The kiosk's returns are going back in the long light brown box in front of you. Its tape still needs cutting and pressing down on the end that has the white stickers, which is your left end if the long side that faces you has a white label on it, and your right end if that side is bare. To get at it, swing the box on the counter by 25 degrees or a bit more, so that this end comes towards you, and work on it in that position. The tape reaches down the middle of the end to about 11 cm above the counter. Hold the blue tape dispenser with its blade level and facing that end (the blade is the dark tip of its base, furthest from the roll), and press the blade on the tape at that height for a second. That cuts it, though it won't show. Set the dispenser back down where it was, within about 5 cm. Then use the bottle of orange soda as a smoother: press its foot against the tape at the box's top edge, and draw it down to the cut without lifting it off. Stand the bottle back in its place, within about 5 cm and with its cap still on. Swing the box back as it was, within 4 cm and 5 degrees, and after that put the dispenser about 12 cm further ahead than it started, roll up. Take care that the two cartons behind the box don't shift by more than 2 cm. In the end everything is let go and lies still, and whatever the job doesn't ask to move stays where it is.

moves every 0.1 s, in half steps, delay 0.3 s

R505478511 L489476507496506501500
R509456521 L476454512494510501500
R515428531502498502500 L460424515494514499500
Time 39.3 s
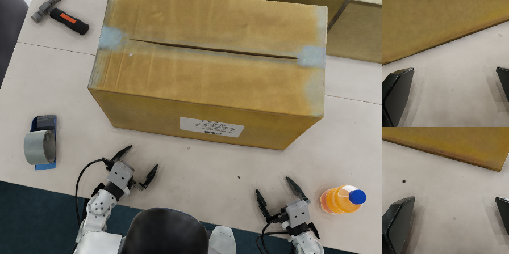C574 R556726277462525589592501539082e549702197 L472726297556528578580505441082e438703217

R517414537 L452408515493516497500
R520400541 L444390515497518495500
R519390539500500502500 L437380512500516490500
R518390535 L441378520503516487500
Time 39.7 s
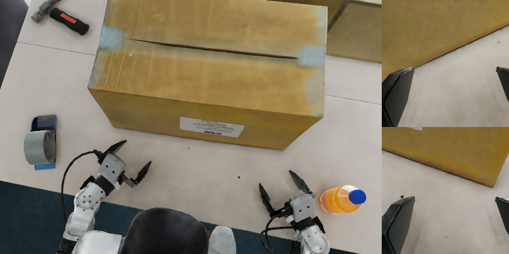C574 R557718281461525589591500541082e553700199 L468717298561531573576505435082e432701220

R515394529501500504500 L447380527505514487500
R513410522501500504500 L456398533503512487500
R512422518503500503500 L465412535503510487500
R511440512 L475434532502506489500
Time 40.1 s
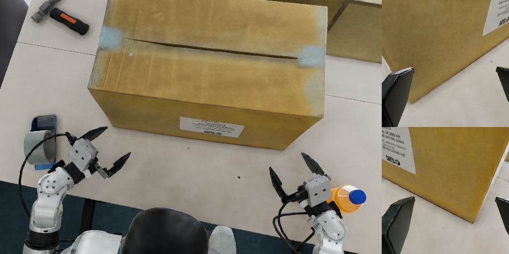C574 R560699289459524588591499542082e562695204 L459698301571528564567502425082e423694228

R510450510503500503500 L480448527502504491500
R511472504 L485470516501500494500
R509484502 L488482509
R508492500 L491488504
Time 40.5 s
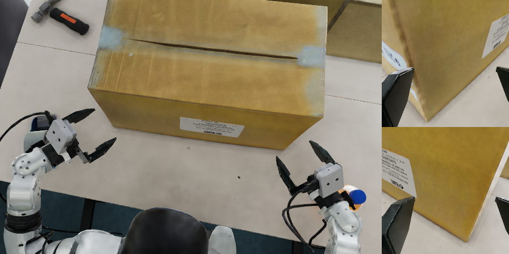C574 R561686292458522588590500544082e568690208 L455684307578523559560499420082e418689238

R509492502 L493488504
R509492502 L493488504
R509492502 L493488506
R506494501 L493490506
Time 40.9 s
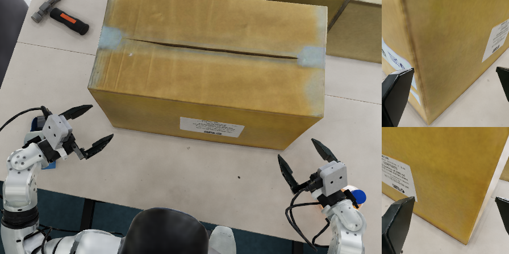C574 R561685292457522588590501544082e569689209 L454682308579522558560498420082e417687240

R502496500 L497494503
L498496500
hold
hold
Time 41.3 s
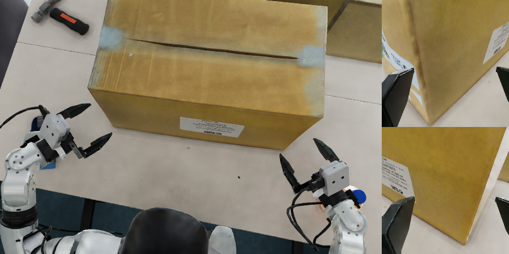C574 R562684292458521588590501543082e569689209 L454681308578521559560498420082e417687240

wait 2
R498500529 L510500526
R497500558 L521500555
R495508567 L524506562
R495520559494502499500 L523516556
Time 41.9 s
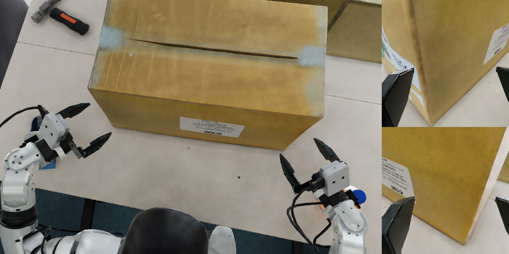C574 R562683293458521588590500543082e569688211 L454680309578520559560499420082e417687241

R482520539494502499500 L530516534
R471516525 L540512515
R464502514 L547500491
R455488508 L552486478498510498500
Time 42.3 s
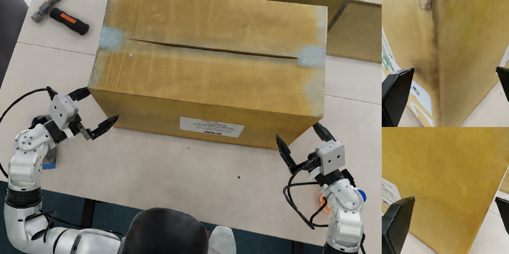C574 R560682303458520588590500543082e571688219 L458680319578519560561499421082e418685249

R458476505498488502500 L544474459497514497500
R460466505503482503500 L535464447499518496500
R463464507505478505500 L531462429503522495500
R461462509510474506500 L528460424507522494500
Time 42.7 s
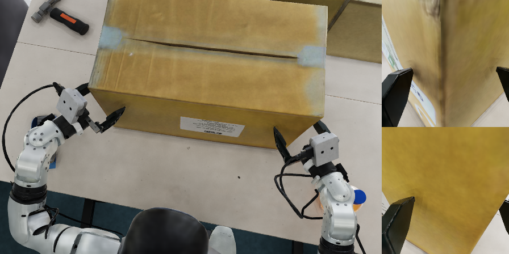C574 R560683307465524591593499536083e571688223 L460680322571523566568499427082e418685251

R458464514512470506500 L527464420511522493500
R456468516512466506500 L526468416511522493500
R455474518511466504500 L529472413509524494500
R455474518511466504500 L530474415509524496500
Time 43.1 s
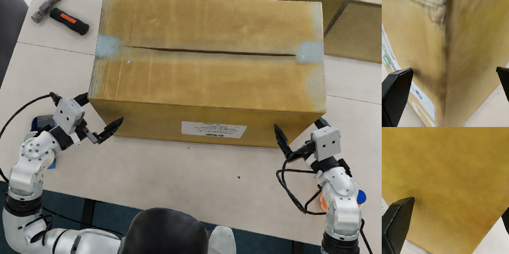C574 R560682308463528589592501538083e572685226 L459679314571526566568497427082e417685247

R453476519511466504500 L532476417507524496500
R449478518510464506500 L532478417507524496500
R447480518510464506500 L534480416507524496500
R444482517510464506500 L535482418507522496500
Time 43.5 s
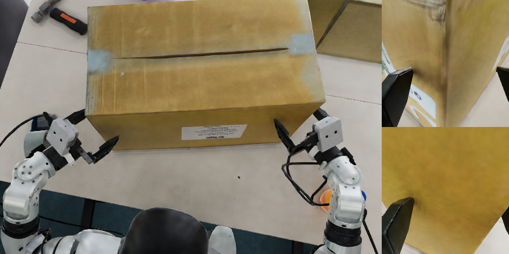C574 R560681312455527585589501546083e572683230 L458677304571524566568497427082e418688239

R442482515509464504500 L537486420505524497500
R440482514507464505500 L536486422505524497500
R437484512507462505500 L538488424505524497500
R435482513508462506500 L538488424505522497500
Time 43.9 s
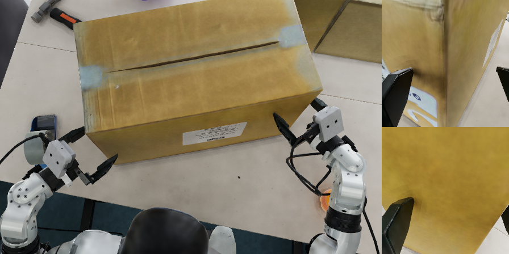C574 R558680317448526581584501554083e572682236 L458676293572523566568498427082e419690231

R442492507507468505500 L532500441503522497500
R451504501507472505500 L524510460503522497500
R469508497507476505500 L505516470503520497500
R481508498507478505500 L490518474502516498500
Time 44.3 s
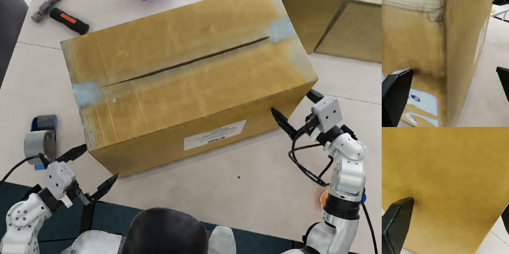C574 R557680320442526577580501560083e570680241 L459676283573522565567498426082e422692224

R496502493505480505500 L479512472502512500500e518498463
R506500488502484502500 L473510473498506498500e513488460
R506500488500488500500 L476506485
R507498484500492498500 L485502489
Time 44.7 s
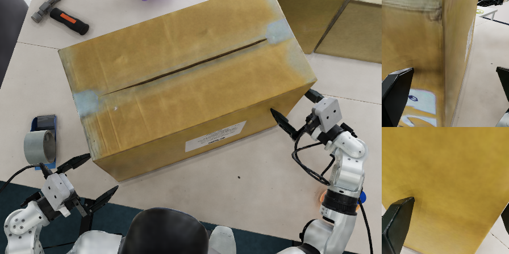C574 R557682321436522574576501565083e570681243 L459678278579520558560500420082e426695220

R506498482 L491504490
R509496484 L493504489
R505492487 L493504489e506484474
R504490489 L493504489e506482472
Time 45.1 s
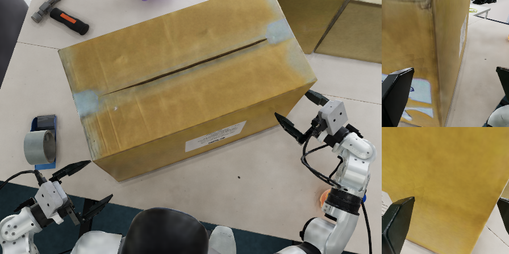C574 R559683318432522570572502569083e570680243 L457678274580519556557501418082e428694215

R504492489 L496504491
R506490488 L498502492
R504490491 L498504492
R499490496 L497504495
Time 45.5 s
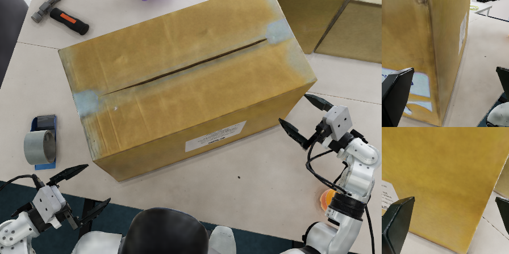C574 R561683315432523570572502569083e571680241 L456678273579521557558501419082e429692212

R496492499 L497504497e501488487
R496494499 L498504498e501488487
R496494501
R496492501
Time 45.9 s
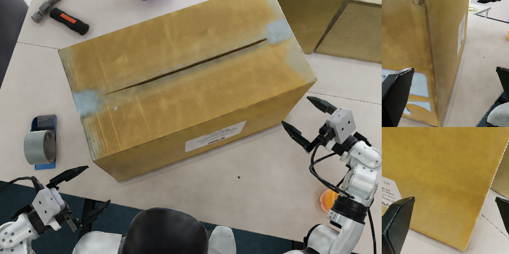C574 R562683314432523570572502570083e571680240 L456678272580520557558501419082e430692211

R496494501
R498496500
hold
hold
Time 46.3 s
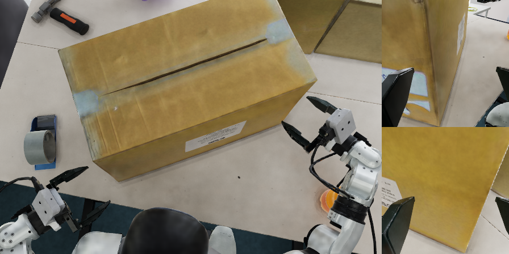C574 R562683314432522569571501570083e571680240 L456678272580520557558500419082e430691210

hold
hold
R514492480502504498500 L485508507497494503500
R526484463503508493500 L473516514493490506500
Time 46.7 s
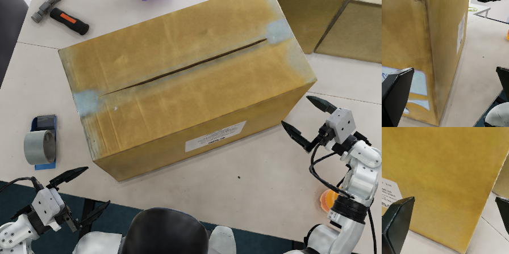C574 R562682314431522569571501570083e571680239 L455679272580520557558499419082e430691209

R535474447505510493500 L460526523488484509500
R535468445506510492500 L457530526486482509500
R536470441509510494500 L455530527486480509500
R536468441511512493500 L453530527486480509500e487480499
R538468440513514493500 L453530527486480509500e485478499
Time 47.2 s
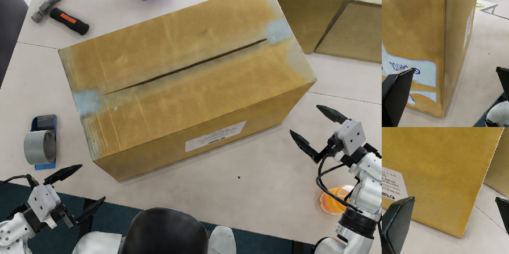C574 R567681307436525572574498567083e573678232 L451681274576524560563497422082e429690210

R537464438512514491500 L453528527488480509500
R537466438512516491500 L451524528488480511500
R537468436514516491500 L451524528488480511500
R539472436515518493500 L451524528486480511500
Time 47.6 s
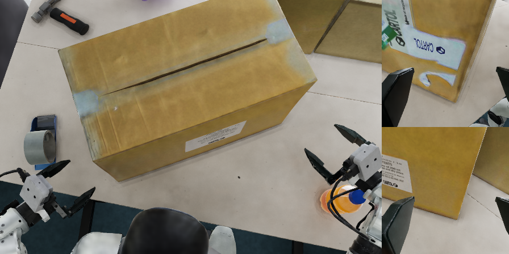C574 R574679295442526577579493561083e575677220 L443686279567533566572493431082e426687210

R538474434515518494500 L449524526486480511500
R540482431515520493500 L449522526486482511500
R539490429513522493500 L447522527485480514500
R539498429511524493500 L447518527485480514500
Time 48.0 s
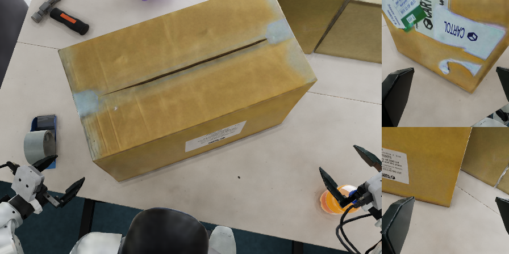C574 R580676283452524584584487552083e573677209 L435691284557542571580492440082e423685213

R537502428511526493500 L447516527485480514500
R535510428509526496500 L444516525485478514500
R533516427509526496500 L445516527485478514500
R530526432506526499500 L446514525482476512500
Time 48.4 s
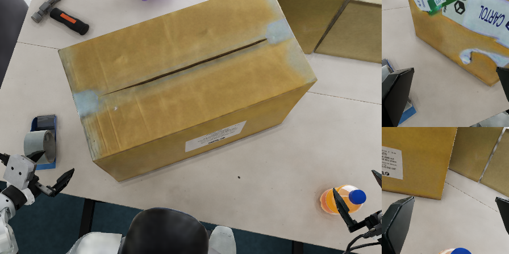C574 R586675271463518591590483540083e568681200 L427695288547552572586492450082e420681217

R528536432504526499500 L450512526482476510500
R523550439500526502500 L454510523482474510500
R520558442499526504500e456514467 L458510522482474510500
R516568451495524507500e459512472 L463508519484474510500
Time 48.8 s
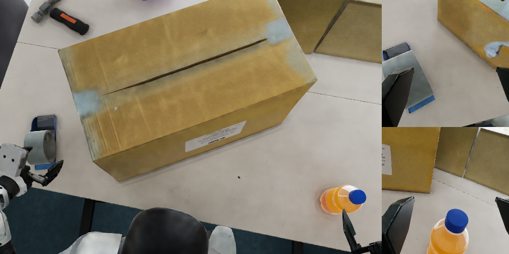C574 R591678259477511597595480525083e561686193 L418698293534563570592492462082e416678222

R511572459494522510500 L465508518483474508500
R507578468494520512500 L471508517483474506500
R504586470491518512500 L471506517481474506500
R499586478489516513500 L474506514481474506500
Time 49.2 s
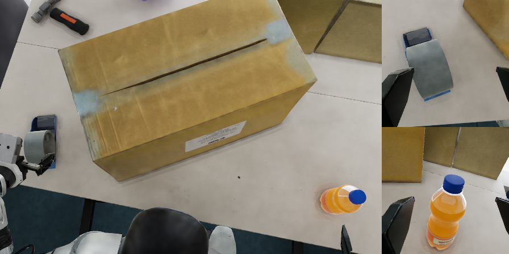C574 R594688250490509599598483511083e554691189 L411701296520573565597494477082e414675229

R498580482487514513500 L476506514483476506500
R497562486488510509500 L483504508489482505500
R497552486490508509500 L487502507493486504500e499482515
R497548486490508509500 L492498508495490503500e498478511
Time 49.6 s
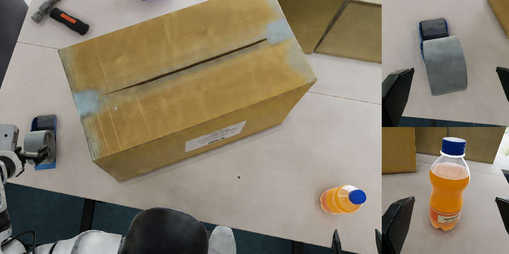C574 R595700247499510600600491502083e549695189 L407703299508581558600495493082e413673236

R497546486492508508500 L497492513498492500500
R495542489491506506500 L497490515500494502500
R495534489491504504500 L496490511
R497530488491504504500 L498490509501496504500
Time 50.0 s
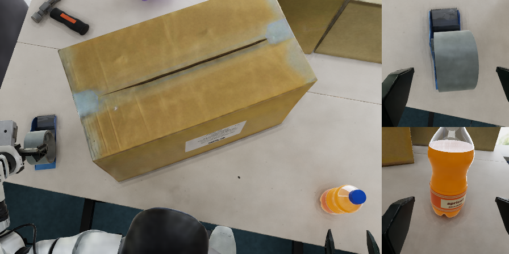C574 R594708247502512599600496498083e547698190 L404706299502586552600497502082e413671239

R497528486493504504500 L498490509500496502500
R495528487493506506500 L498490511500496502500e499474504
R495528487493504506500 L496492509498496502500e498470502
R495526489493504504500 L502484518
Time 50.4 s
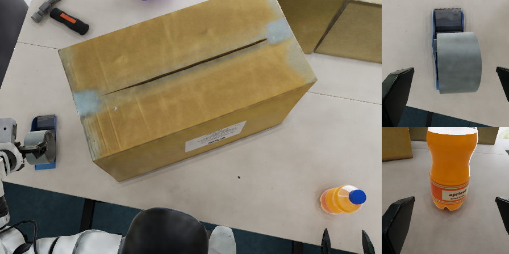C574 R594712247503514599600498497083e546699191 L404706300500586550600497506082e413670241

R497520488493502504500 L505480521510500500500
R497516486492502502500 L501484514507500503500
R497514488492502502500 L503486512
R497512488494502501500 L502488510
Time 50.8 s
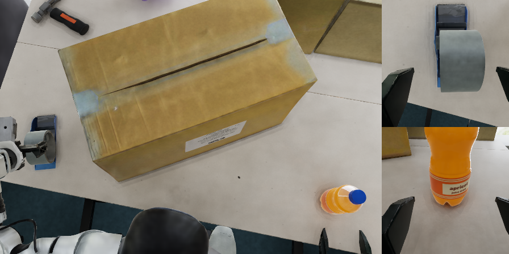C574 R594715247505514599600499495083e545700192 L403707300498588547600498508082e413667241

R497510488494502501500 L502490508
R497510488494502501500 L499492506
R498508490 L499494504
R497504495 L500496502
